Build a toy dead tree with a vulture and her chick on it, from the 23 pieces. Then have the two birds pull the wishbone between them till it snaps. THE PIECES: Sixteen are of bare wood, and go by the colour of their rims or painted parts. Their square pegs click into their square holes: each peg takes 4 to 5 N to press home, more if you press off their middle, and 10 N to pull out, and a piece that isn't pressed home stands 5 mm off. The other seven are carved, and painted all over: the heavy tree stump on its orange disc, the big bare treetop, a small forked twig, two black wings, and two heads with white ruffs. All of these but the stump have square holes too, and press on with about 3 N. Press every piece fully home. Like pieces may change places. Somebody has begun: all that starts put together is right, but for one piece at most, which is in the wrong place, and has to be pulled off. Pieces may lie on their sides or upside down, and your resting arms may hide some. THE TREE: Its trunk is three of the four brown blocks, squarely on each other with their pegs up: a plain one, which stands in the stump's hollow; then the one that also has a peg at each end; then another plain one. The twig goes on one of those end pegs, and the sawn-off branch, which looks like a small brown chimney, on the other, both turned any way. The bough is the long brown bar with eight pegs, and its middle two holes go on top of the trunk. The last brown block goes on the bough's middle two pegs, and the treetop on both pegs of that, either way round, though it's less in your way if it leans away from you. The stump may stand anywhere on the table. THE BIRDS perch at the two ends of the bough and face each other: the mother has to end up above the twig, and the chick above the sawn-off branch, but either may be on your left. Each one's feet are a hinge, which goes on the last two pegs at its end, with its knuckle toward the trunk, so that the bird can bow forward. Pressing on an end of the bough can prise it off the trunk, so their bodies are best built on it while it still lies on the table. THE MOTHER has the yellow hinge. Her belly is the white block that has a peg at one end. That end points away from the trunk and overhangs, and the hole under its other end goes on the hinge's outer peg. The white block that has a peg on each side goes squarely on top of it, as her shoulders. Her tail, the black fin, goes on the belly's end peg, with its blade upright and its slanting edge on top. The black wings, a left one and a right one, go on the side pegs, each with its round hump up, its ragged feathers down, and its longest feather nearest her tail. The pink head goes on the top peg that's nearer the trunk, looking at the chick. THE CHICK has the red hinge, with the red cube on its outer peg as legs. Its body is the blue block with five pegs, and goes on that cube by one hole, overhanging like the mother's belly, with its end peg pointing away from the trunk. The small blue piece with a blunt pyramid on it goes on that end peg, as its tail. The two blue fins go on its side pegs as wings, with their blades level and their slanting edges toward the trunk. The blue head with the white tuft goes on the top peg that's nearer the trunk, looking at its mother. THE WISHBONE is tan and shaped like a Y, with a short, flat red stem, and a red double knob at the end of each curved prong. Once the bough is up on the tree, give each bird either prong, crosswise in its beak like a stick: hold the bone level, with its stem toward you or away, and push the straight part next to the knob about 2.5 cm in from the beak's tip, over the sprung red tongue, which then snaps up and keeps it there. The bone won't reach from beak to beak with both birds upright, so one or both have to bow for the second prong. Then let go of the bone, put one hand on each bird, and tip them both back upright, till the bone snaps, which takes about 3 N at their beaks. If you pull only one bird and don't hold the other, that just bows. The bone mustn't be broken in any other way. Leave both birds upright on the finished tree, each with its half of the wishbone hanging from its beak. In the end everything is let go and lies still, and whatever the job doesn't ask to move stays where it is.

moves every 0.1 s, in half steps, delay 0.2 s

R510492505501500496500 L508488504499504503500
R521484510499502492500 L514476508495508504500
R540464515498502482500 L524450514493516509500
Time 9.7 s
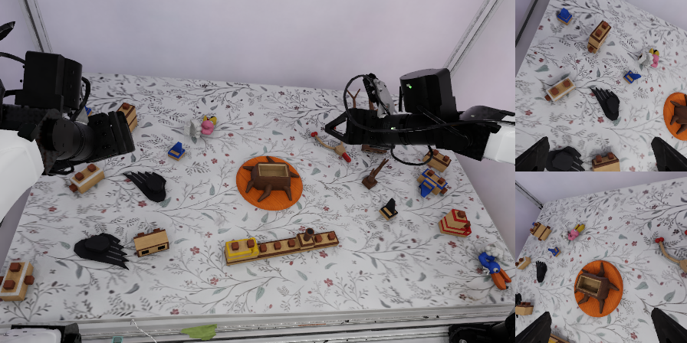C551 R558628388445564553583541536095 L445628362505577564593473526095

R555440522500502477500 L536424523490524514500
R581414524499502468500 L549404518486532520500
R603416513496502459500 L554398508481538524500
R621426492490502450500 L557408492475540526500
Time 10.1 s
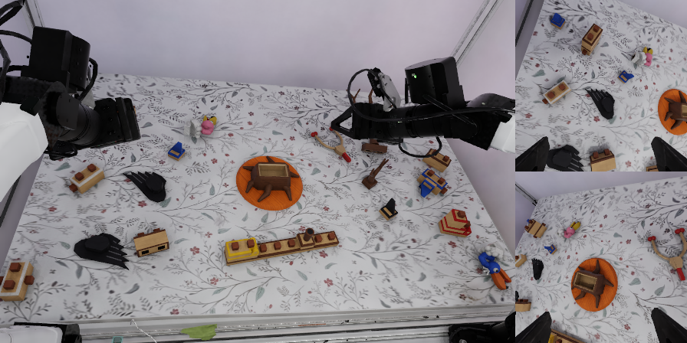C551 R562623389449568552586537535095 L449621365507579561595476520095

R630438476485500448500 L553418476472542529500
R623458459481498449500 L544444463472538527500
R617470453481496454500 L533462456471534526500
R604478451480496458500 L523476453475528524500
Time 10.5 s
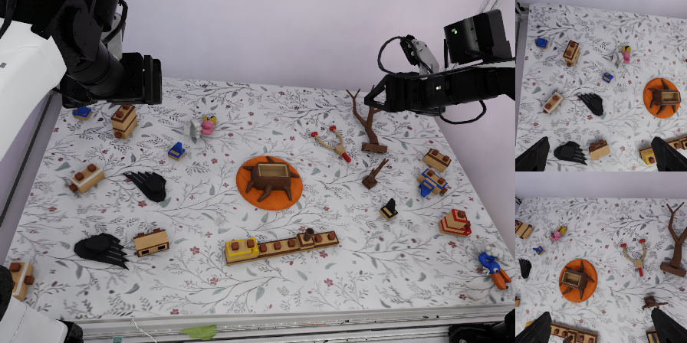C551 R576607390461575553591523534095 L459603369510583555599486502095

R591480452482496464500 L515482460478524521500
R580478458485496469500 L510488464483518517500
R571482461487496475500 L506492470486514514500
R561486469490496478500 L504494475489512510500
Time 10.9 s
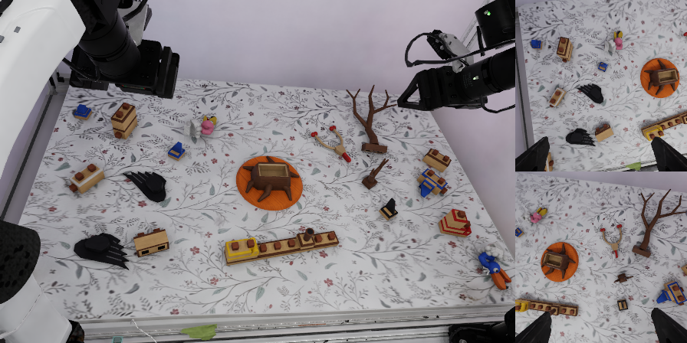C551 R589601384473584547594511533095 L464598366509588546599495490095

R551490475491498482500 L505492483493510509500
R542490480494498483500 L504494488496508506500
R535488485495498487500 L501496491498506505500
R533488490498498488500 L502498493
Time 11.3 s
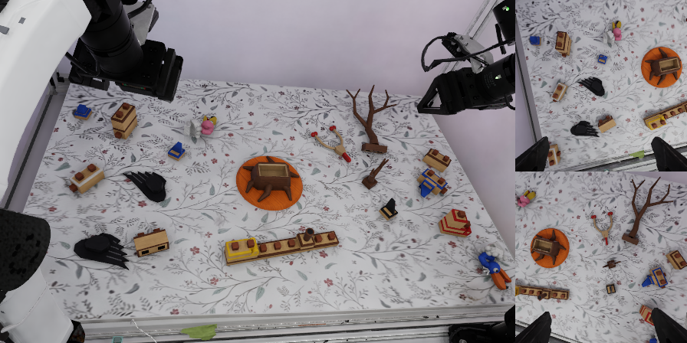C551 R595599379479588543594506535095 L465597363508590542599498486095

R533490490498500490500 L501498496
R531490491498500490500 L501496497
R531486491498500490500 L501496497
R528484494499500492500 L502496499
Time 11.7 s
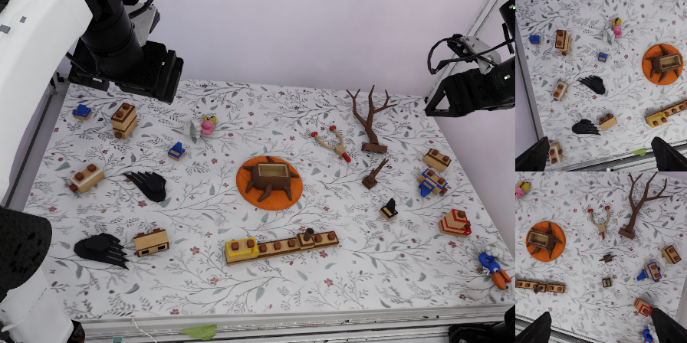C551 R598599377482590540593503535095 L465597362507591541599499484095

R523486498502500493500
R520494501500500494500
R518498502
R516496503
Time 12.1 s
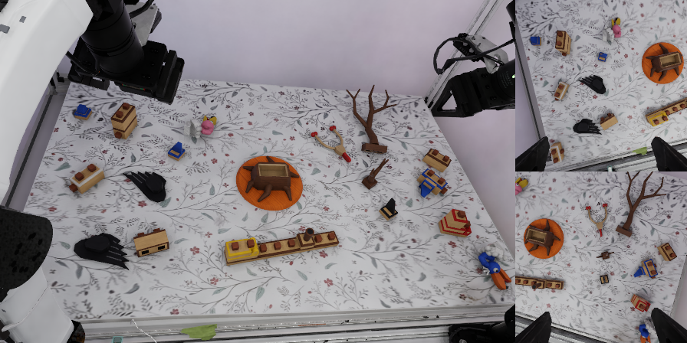C551 R600597376483590540593502536095 L465596362507591541599500483095

R517496505
R512496504
R507496502
hold
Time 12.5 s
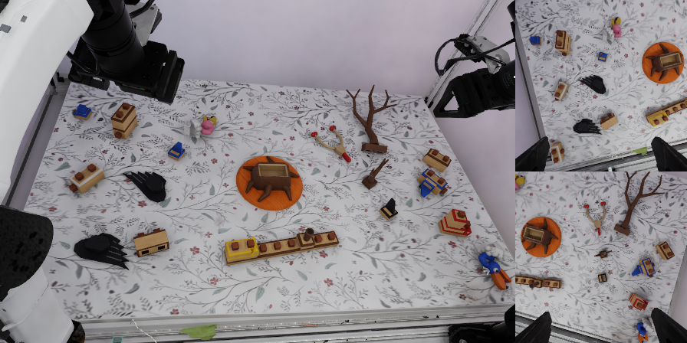C551 R601597376484590540593501536095 L465597362507591541599500483095

hold
hold
hold
hold
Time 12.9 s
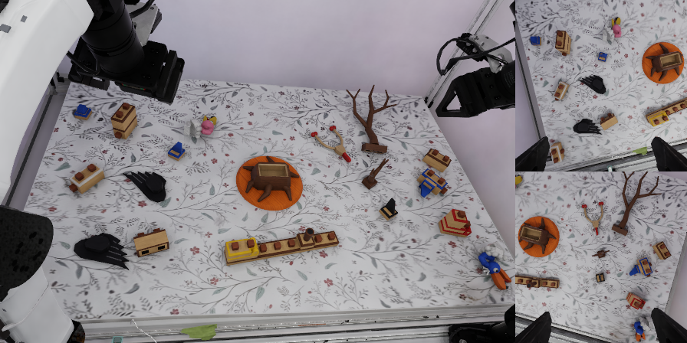C551 R602597376485590540593499536095 L465597362507591541599500483095

L512504504498504501460
L525508510498510501460
L551518517495520504473
L570528521493528505500
L556524518495522504500
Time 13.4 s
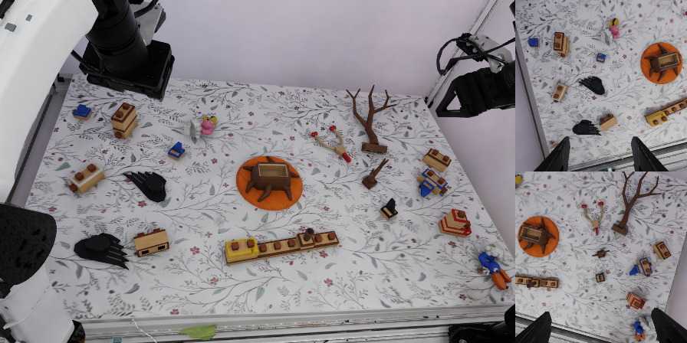C551 R602597376485590540593499536095 L467597363508591541598500481056

L558526513493524505500
L561524514495526504500
L578526516495532504500
L561526510495526504500
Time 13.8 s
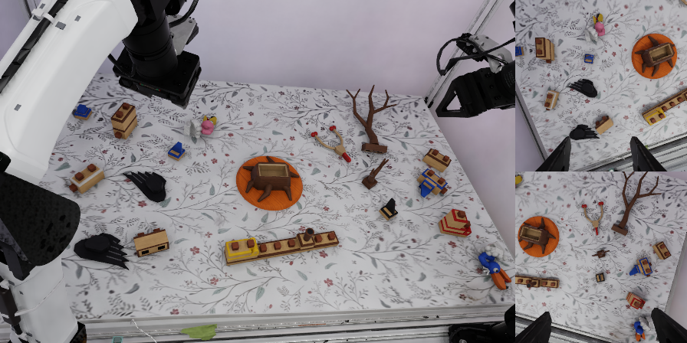C551 R602597376485590540593499536095 L476601366510593536595502469055

L560530506493526505500
L561528503495526504500
L578530503495530504500
L563528498495524504500
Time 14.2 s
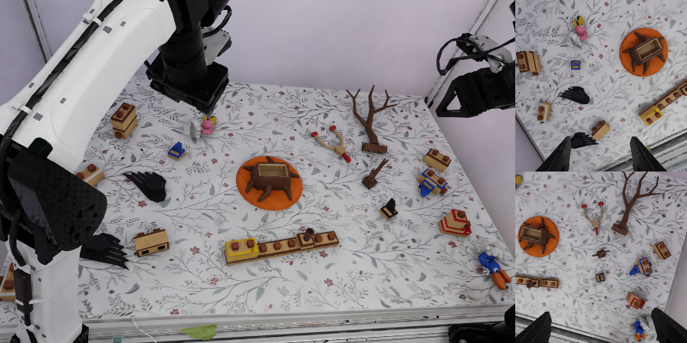C551 R602597376485590540593499536095 L486606368511594533590504456055

L563532496493524505500
L559532493493526505500
L574534492495530504500
L560532489492524503500
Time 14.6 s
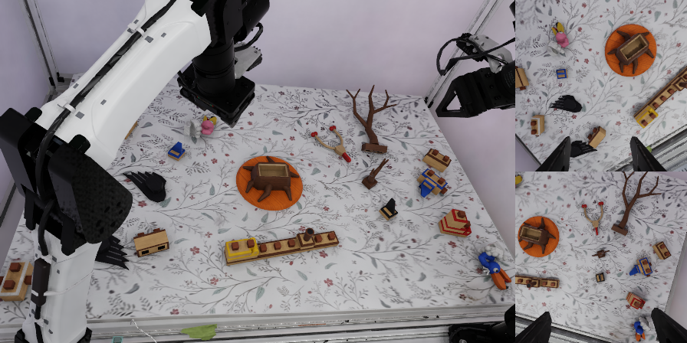C551 R602597376485590540593499536095 L497610369512595529583506445055

L560536484492524503500
L561534486492524503500
L573538484492530503500
L561532486494524502500
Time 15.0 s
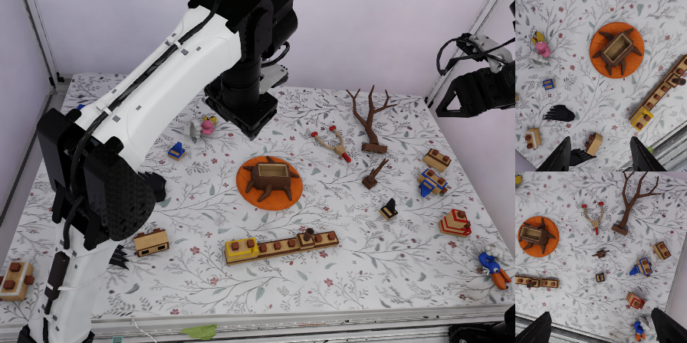C551 R602597376485590540593499536095 L507616367513596525575507435055

L559540476491524503500
L555540471491524503500
L568544471491528503500
L554536474492524503500
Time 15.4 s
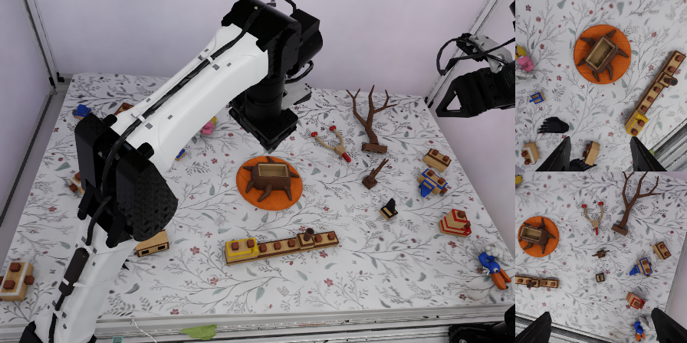C551 R602597376485590540593499536095 L517621366513597522567508426055

L557540470492524503500
L552542468491524503500
L563550464491526503500
L554544472492522503500
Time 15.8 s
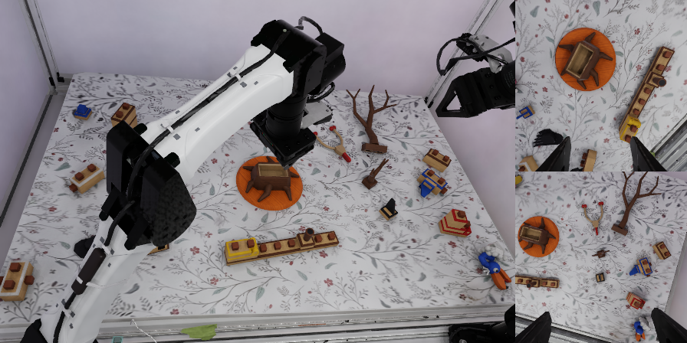C551 R602597376485590540593499536095 L526627362513597518557508418055

L553548466491522503500
L552544466492522503500
L561548463492526503500
L548542469494520502500
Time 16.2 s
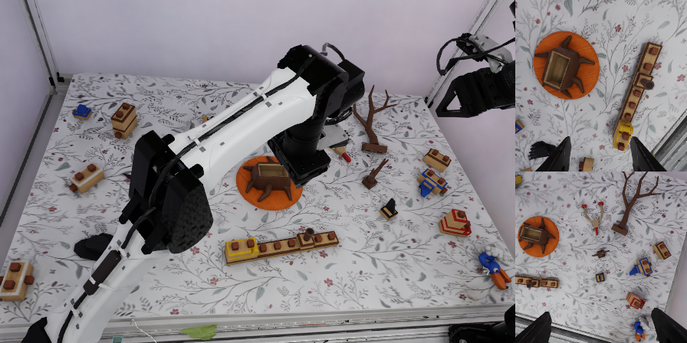C551 R602597376485590540593499536095 L534634357511598514547507412055

L548548463492522503500
L542550459491522503500
L547560455489524506500
L538560463489518506500
